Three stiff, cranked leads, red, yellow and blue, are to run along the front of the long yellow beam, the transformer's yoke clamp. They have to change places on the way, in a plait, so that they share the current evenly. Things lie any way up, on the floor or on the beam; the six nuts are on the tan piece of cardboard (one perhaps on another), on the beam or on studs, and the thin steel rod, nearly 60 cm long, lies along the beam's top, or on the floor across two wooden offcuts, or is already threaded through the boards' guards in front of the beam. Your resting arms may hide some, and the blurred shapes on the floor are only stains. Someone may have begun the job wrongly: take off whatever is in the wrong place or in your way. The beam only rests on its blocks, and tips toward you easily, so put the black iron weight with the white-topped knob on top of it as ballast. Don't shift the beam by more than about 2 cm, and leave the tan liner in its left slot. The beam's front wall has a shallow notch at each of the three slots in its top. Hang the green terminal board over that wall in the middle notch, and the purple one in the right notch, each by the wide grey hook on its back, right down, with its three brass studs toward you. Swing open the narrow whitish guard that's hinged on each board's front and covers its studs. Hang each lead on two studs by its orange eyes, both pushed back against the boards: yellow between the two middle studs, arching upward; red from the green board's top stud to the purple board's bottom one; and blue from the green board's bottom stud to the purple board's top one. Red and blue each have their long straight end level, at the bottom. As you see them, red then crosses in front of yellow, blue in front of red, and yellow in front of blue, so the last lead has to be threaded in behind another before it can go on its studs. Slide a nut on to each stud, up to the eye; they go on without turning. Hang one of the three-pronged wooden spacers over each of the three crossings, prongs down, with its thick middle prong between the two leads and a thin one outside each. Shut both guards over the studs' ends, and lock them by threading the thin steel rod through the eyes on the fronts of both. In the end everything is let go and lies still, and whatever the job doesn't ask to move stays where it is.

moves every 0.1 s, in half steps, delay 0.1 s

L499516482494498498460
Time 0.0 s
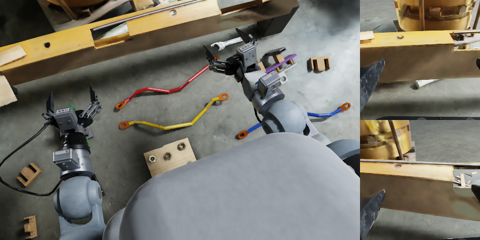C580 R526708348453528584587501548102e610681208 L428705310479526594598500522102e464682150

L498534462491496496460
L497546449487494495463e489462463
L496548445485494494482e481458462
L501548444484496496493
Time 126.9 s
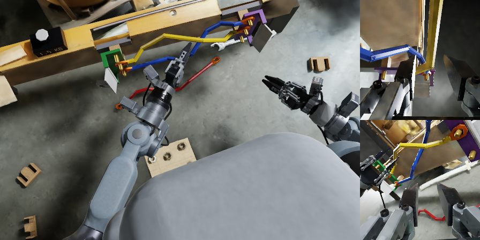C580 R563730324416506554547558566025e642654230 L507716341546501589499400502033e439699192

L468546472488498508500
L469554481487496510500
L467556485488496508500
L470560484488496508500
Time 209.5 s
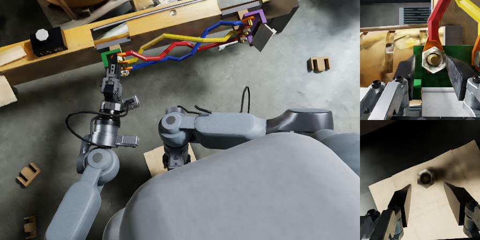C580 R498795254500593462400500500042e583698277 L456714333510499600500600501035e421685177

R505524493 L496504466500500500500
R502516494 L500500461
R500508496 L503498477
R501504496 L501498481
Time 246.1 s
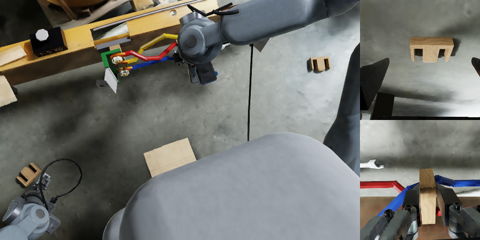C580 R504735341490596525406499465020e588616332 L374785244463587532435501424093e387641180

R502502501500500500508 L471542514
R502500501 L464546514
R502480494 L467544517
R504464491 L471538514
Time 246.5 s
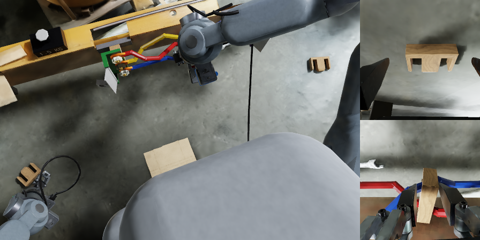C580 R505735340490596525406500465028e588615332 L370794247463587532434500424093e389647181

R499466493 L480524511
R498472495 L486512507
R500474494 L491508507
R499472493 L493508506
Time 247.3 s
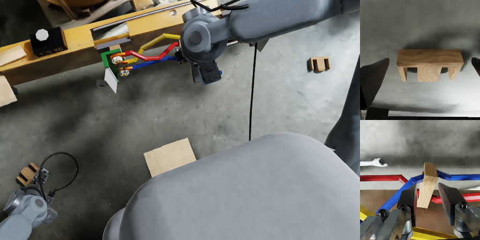C580 R506726338491596525406500465028e592611331 L366800249463587532435500424093e391654183

R498482495 L494506504
R497486497 L496504505
R498492499 L499502504
R498496499
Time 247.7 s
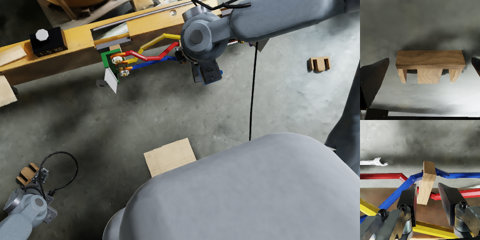C580 R506723338490596525406500465028e592610330 L366800249463587532435500424093e391654183

R498496499
R498496499
R498496499
R498498499
L500500500500502500460
L500500500500502500460
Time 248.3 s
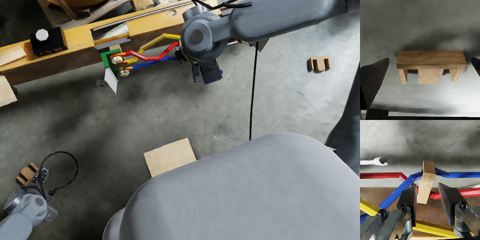C580 R506723338490596525406500465028e593610330 L366800249463587532435500424089e391655183

L500500500500500500460
L498500499500500500460
L498500499500500500460
L500500500500500500460
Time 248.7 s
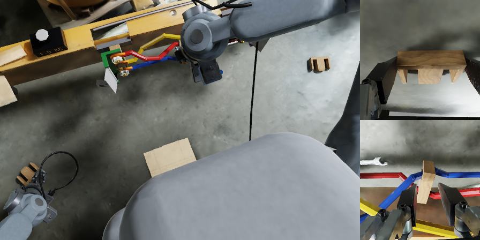C580 R506723338490596525406500465028e593610330 L366801249463587532434500425072e391654183

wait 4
R502518486501506507500 L501470498
R505538472502512516500 L501440498
R512536470500508511500 L499450502
R513540467498510510500 L527460518502498494490
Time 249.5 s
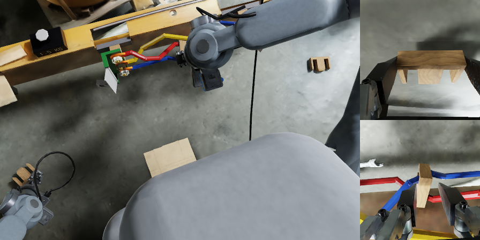C580 R506726335485595527405494470028e595613330 L365794249463587532434499425072e389649182

R506544468501514518500 L547458523504496489490
R513544467499510513500 L538464524506498491490
R514544465497510512500 L542472524504498489490
R509546467500514517500 L554470526506496485490
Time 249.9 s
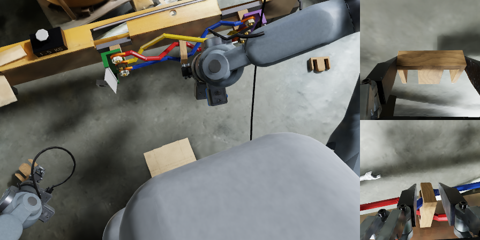C580 R506733330478593530404484477028e599619328 L372787252467589533436505423072e387643181

R515544467500512511500 L542472525506496490490
R517546468497512512500e526548483 L543472526506496490490
R512552475497518518500e538558474 L552468527506496485490
R518546477495516513500 L542472525504498489490
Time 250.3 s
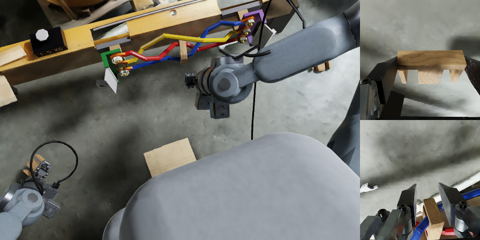C580 R508741325470590533405474486028e604627325 L381782257474590535440513421072e386639181

R519546486493516512500 L543472526506496490490
R519550497491522516500 L551468529508494486490
R523546496492518510500 L542472525506498490490
R524544505489518511500e540538464 L542472525504498489490
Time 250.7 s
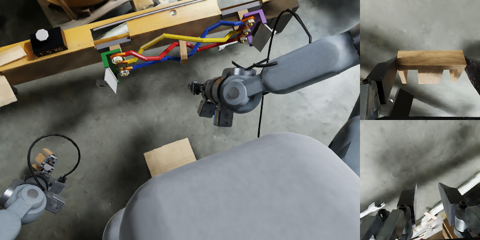C580 R511750322465588532407464499028e610635320 L389776261480590538444521420072e386636181

R523550513485524516500e548540457 L552468527506494485490
R527544513488520508500 L541472527506496490490
R524542516488520508500 L543472528506498490490
R524546520484524513500 L550466531507496488490
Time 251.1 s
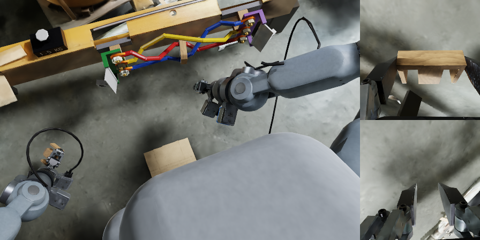C580 R514758323462588528411457515028e617641314 L398771266487591540448528419072e385634181

R529542520488518508500 L540470529506496490490
R528540522490518509500e521520474 L543470528506496490490
R526546521484524513500e520524471 L548466530508496486490
R531542519488520508500 L541470527506498490490
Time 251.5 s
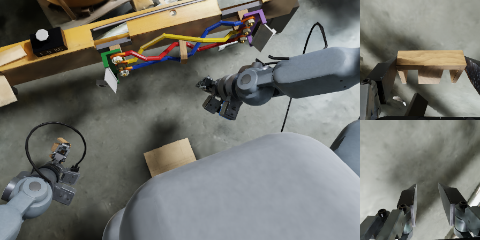C580 R517765326458587525417452529028e620643311 L405767269492590543453534419072e385633181

R516520513497508501500 L539470526504496489490
R505506504 L548466530506494485490
L539470526506498490490
R503502503 L541470527506498490490
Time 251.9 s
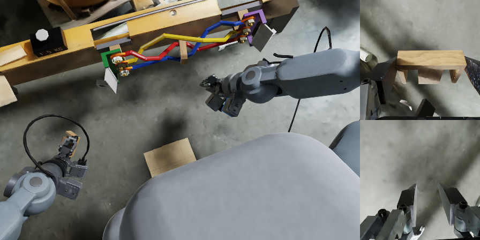C580 R520770328458587524421451538028e621645308 L416760275500589546460542419072e385632181

L547466532507496488490
L540468529506496490490
L543468528507496488490
L549464533508496486490
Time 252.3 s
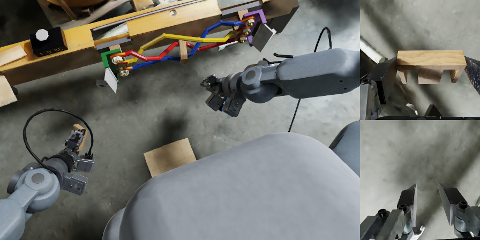C580 R520770328458587524421451538028e621645308 L424755280506587549465548419072e385633181

L540470529506498490490e505514493
L541468532506498490490e505516493
L548466530508496486490
L542470525507498488490
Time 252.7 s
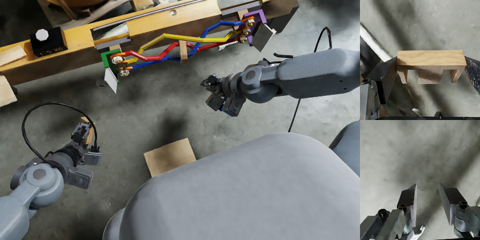C580 R521770328458587524421452538028e621645308 L432749285512584553472554421072e386635181

L541468527506498490490
L549464533506496485490
L543468528507496488490
L538468528506496490490
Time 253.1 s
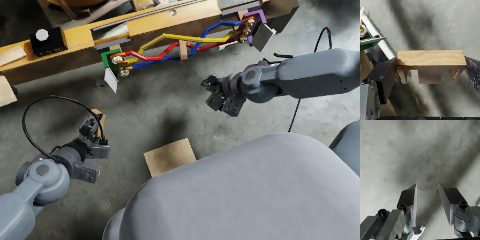C580 R521770328458587524421452538028e621645308 L441743290518581557479559422072e386638181

L549464533505496487490
L543468528506498490490
L541468527507498488490
L546464531508496486490
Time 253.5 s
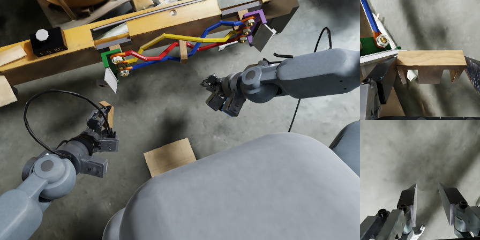C580 R521770328458587524421452538028e621645308 L449737295523577560485563424072e387642182

L538468528506496490490
L541466527506496490490
L548464530508496486490
L542468525507498488490
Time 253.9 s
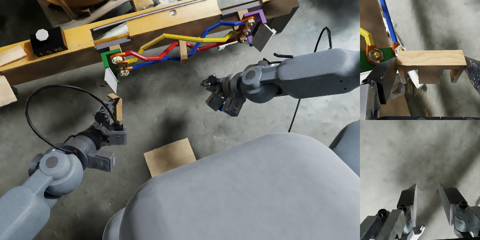C580 R521770328458587524421452538028e621645308 L458731300527572563493567426072e388647183

L538468528507498488490
L547462534506496485490
L539468526504496489490e517542505
L538468528506498490490e519542506
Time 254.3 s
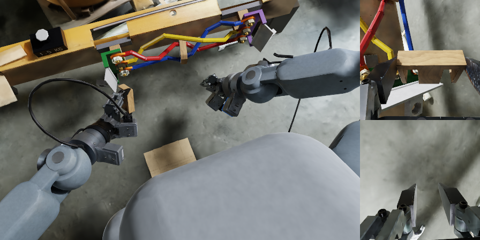C580 R521770328458587524421452538028e621645308 L466725306533567567501570429072e390653184

L545466533508496486490
L536472528504498489490
L537472532505500487490
L541468542506500485490
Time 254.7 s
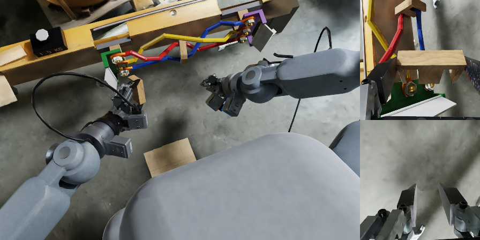C580 R521770328458587524421452538028e621645308 L474719311537562569508572431072e394661186

L547464549507500481490
L531474534505500487490
L528476537504500489490
L535472547504500484490
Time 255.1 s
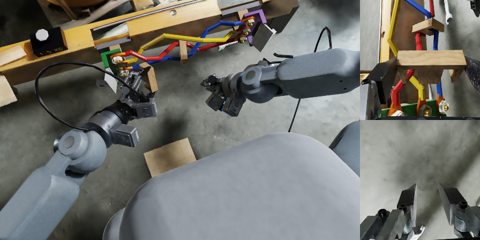C580 R521770328458587524421452538028e621645308 L482714319544555571515574434072e398669191

L544468552506502481490
L526480536503500488490
L526480538504500489490
L536474545504502484490
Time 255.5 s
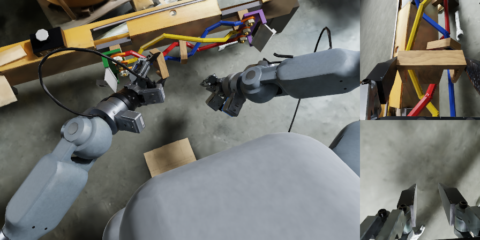C580 R521770328458587524421452538028e621645308 L490708327550548572523573436072e402676197

L527480535503502488490
L527482535503502488490
L537476543504502484490
L529480535504500489490
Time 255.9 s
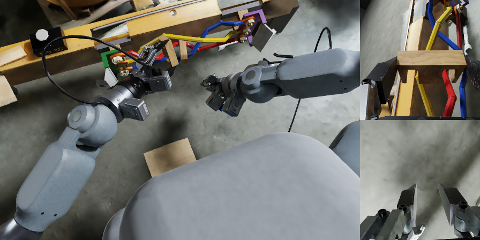C580 R521770328458587524421452538028e621645308 L497703334556541573529572437072e407682203

L526480536504500489490
L537476543504502484490
L527480535503502488490
L527484535503502488490
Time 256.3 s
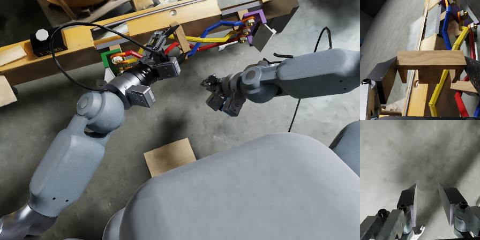C580 R521770328458587524421452538028e621645308 L503698342560533573535571439072e413687210

L539478544504502484490e542528536
L529482535503500488490e534524527
L527490535493502486490
L539490542485506483490
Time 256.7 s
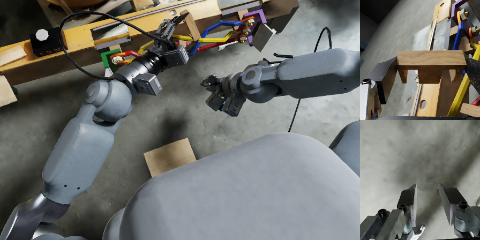C580 R521770328458587524421452538028e621645308 L510695348564527572541568439072e419691217

L544498541476508484490
L537512530468510489490
L529520520464510492490
L523522513464510494490
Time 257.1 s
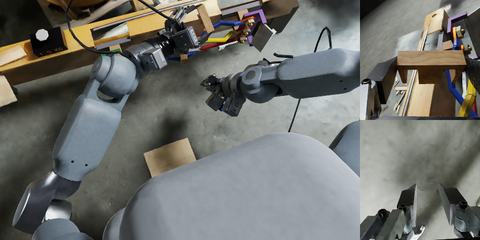C580 R521770328458587524421452538028e621645308 L519696354572533562542551425072e425692229

L520528510463512496490
L520526510463512496490
L520526510467510495490
Re505506493 L516522509471508497490
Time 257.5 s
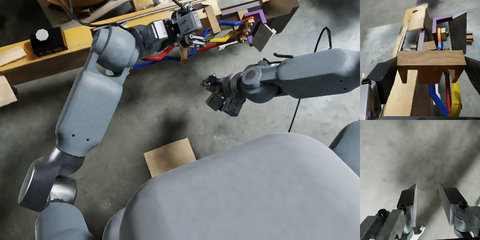C580 R521770328458587524421452538028e621646308 L524700355578544545536527411072e427690241

Re505506493 L513522505475506497490
L507512505487504499490
L506512502489504500490e488482523
L508510501486504498490e489478528
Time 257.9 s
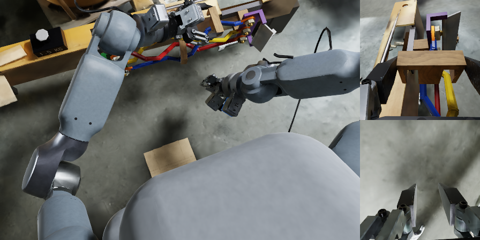C580 R520770328458587524422451538029e622646308 L527703355581548535533514406072e430687249

L507516505485504500490
L510516502483504500490
L510512502484504498490
L503508503492502499490e495486517
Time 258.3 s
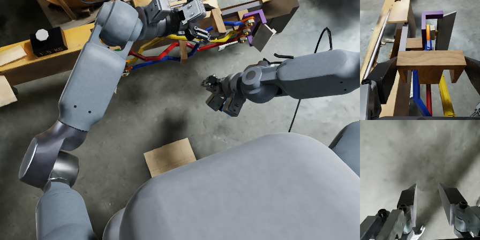C580 R521770328458587524421452538029e622646308 L528705355582550527530503405072e429684254

L499506502e490490509
L497504501
hold
hold
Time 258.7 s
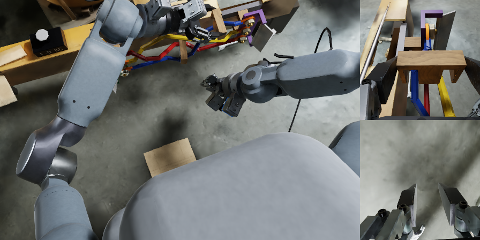C580 R521770328458587524421452538029e622646308 L529706356582551526529501404072e429682256

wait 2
L500516500
L500530500
L501536498
L501532498
L501530498e492496499
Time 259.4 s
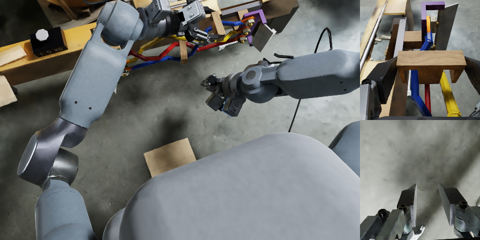C580 R521770328458587524421452538029e622646308 L528711356582550526529501404072e429683255

L501532498e489494500
L498530499
L500522500
L500518500
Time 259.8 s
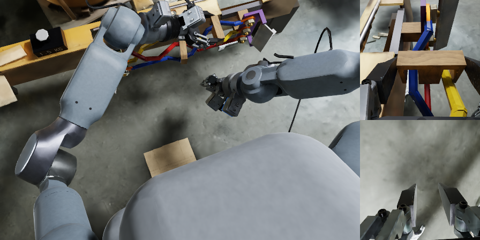C580 R521770328458587524421452538029e622646308 L529716356582550526529501404072e428683255

L501518498
L501518498
L501518498e492494503
L503512499e490490504
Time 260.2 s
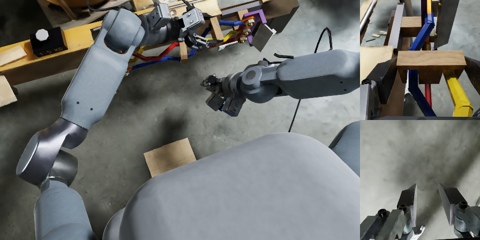C580 R521770328458587524421452538029e622646308 L529719356583550526529501404072e428683255

L498508499
hold
hold
hold
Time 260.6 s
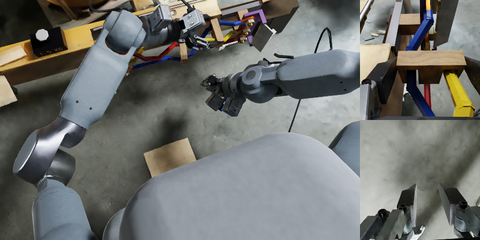C580 R521770328458587524421452538029e622646307 L529720356582550526529501404072e427682255

R524506505501508498540 L499500502501500498514
R549514511503518499540 L499500502501500498509
R566518514503524497539 L498502499500500500508
R568520512503524497520
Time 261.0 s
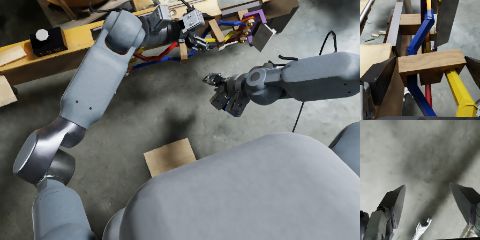C580 R527772330461587529424452544063e624646305 L529720356583550526529501404080e427682255

R565518515503524497509 L479486494
R569522515503524497500 L458472485e460484486
R569520517501522496500e523504470 L446460478e448482475
R571520516502522494500e523504470 L450454469504500501500
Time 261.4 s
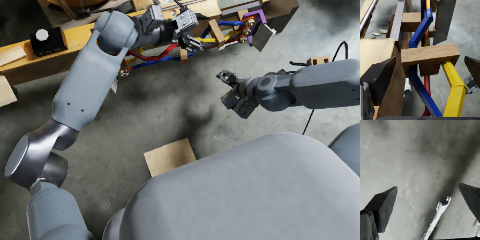C580 R540775333468587537431452555077e628645301 L523717354583550526530501404080e423681253

R545510512501516496500 L475466477
R542510508499514497500 L489468463507502499500
R553510517499518497500 L496466445511502500500
R546508514501514496500 L495476459508500501500
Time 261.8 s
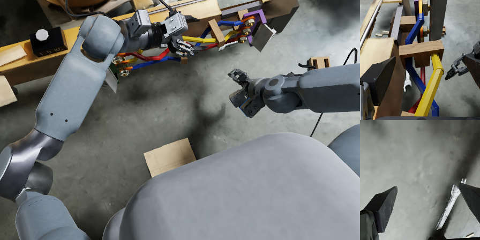C580 R550778336475588540437454562077e631646297 L517711348582550528530504405080e415679246

R546508514500514496500 L501488455508500501500
R556508516498518495500 L494498446511500500500
R574508525497520492500 L493506432511500500500
R573508523494520493500 L495508433513500501500
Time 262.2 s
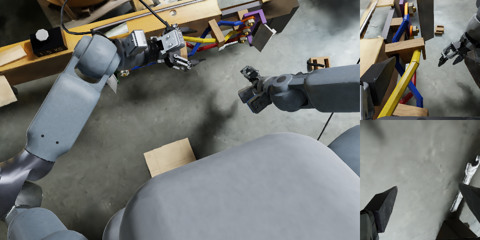C580 R561780338482589541443457570077e633644295 L515709338582548532530511405080e410680236

R570506524492518493500e514492482 L496520436513500501500
R571504527490518492500e513492484 L496530440510500502500
R571502527490518492500 L496540445508502501500
R571502527490518492500 L499544448506502500500
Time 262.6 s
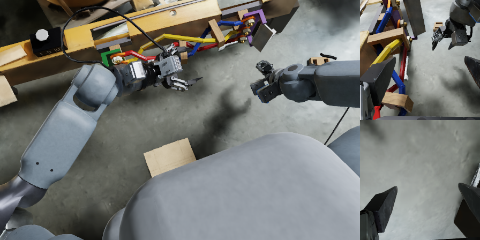C580 R576781342492593537451465579077e636642293 L513714327581547536531519407080e406680223

R569502526490518492500 L499532470
R570500528490518492500 L503512486
R570500528490518492500
R572500529492518493500
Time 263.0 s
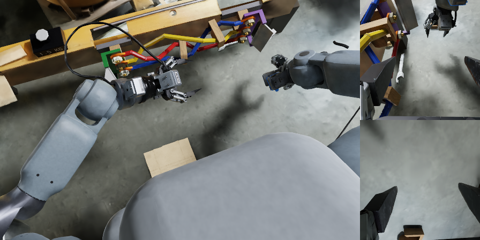C580 R590782346502596529459474588077e636640293 L513719322581546537531520407080e405680217

R572500529492518493500
R573500527491518490500
R572500529491518490500
R568502530490518492500
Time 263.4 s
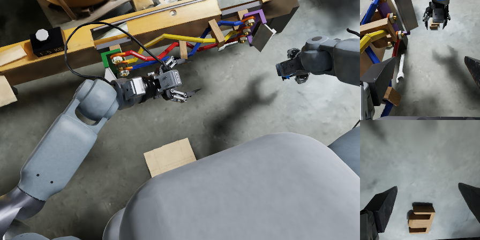C580 R604782350511597522469483593077e636639293 L513719322581546537530521407080e405680217

R569502528490518492500e495514502
R570502530490518492500e492518503
R563504525492516493500
R556502521494514493500
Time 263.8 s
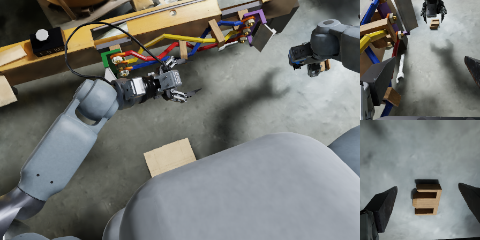C580 R618783355519597512479492598077e635641294 L513719322581546537530521407080e405680217

R543500517493512495500
R523500513496508499500
R516500513498506499500
R519502507496506499500
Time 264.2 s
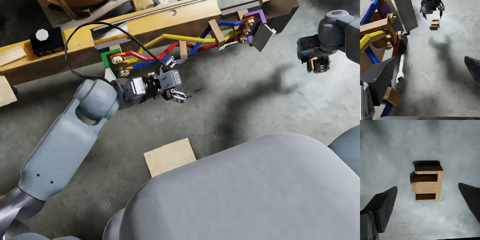C580 R626783357522597507486496599077e633643296 L513718322581546537530521407080e405680217

R520502510497506497500
R516500509
R512500507498504499500
R513500505
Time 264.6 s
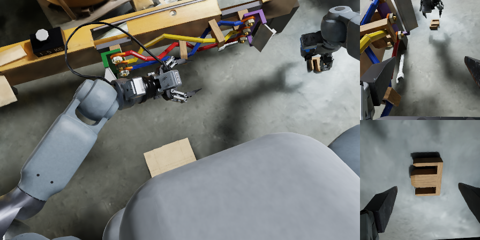C580 R629783358524597504489498599077e632644297 L513718322581546537530521407080e405680217

R512502507499504497500
R510502506499504497500
R505502504
hold
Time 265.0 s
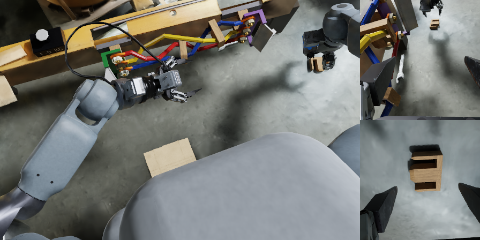C580 R632783359526597503491499600077e631645298 L513718322581546537530521407080e405680217

hold
hold
R502518501
R506536502499502502500
R513548499
